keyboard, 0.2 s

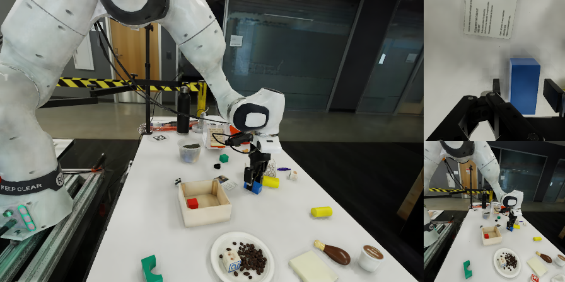R 191 439 628, -1 100 -1, 63 1 77, 56. Camera 463, 4 40 91, 100 -9 0

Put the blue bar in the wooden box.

> a1 r1 s1 x40
